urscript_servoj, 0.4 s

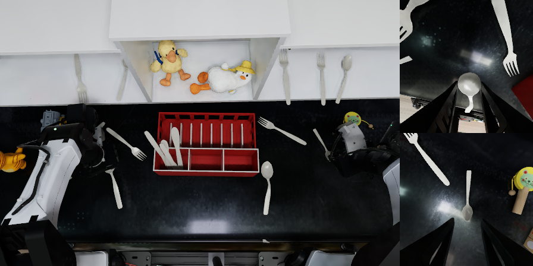R joints -33 97 58 -39 -16 -54, 298 -388 53, 30 13 -94, 38 -92 0, 43. L joints 7 97 64 -61 1 -13, 270 277 57, -8 -2 -100, 35 -94 0, 36. Camera 147 -3 848, 27 2 -96, 0 -100 -2
servoj([-0.5700, 1.6991, 1.0101, -0.6857, -0.2795, -0.9489]) # right
rq_move(137) # right
servoj([0.1237, 1.6908, 1.1107, -1.0631, 0.0154, -0.2355]) # left
rq_move(154) # left

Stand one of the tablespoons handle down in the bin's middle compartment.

rq_move(135) # right
servoj([-0.1781, 1.3800, 1.1754, -1.1089, -0.2780, -0.2716]) # left
rq_move(166) # left
